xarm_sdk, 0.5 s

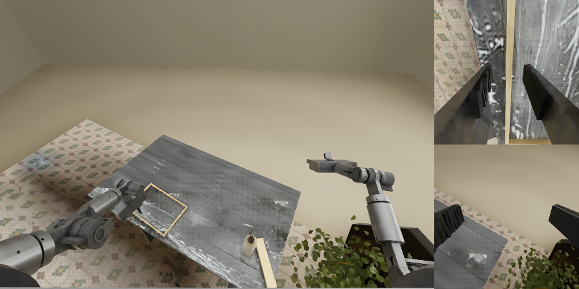R 718 -513 323, 75 -1 -66, 0 -100 1, 96. L 567 438 36, 0 0 -100, 84 -55 0, 33. Base. Camera 61 0 1132, 69 0 -72, 0 -100 0
right.set_servo_cartesian([717.6, -512.6, 323.0, 179.3, -48.3, 0.4])
right.set_gripper_position(848)
left.set_servo_cartesian([567.5, 437.8, 36.3, -179.8, 0.0, 56.8])
left.set_gripper_position(291)
base.move(0.0, 0.0, 0.0)

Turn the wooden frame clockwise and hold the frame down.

right.set_servo_cartesian([717.5, -512.8, 322.8, 179.3, -48.3, 0.4])
left.set_servo_cartesian([569.3, 436.8, 32.5, -179.8, -0.1, 56.9])
left.set_gripper_position(288)
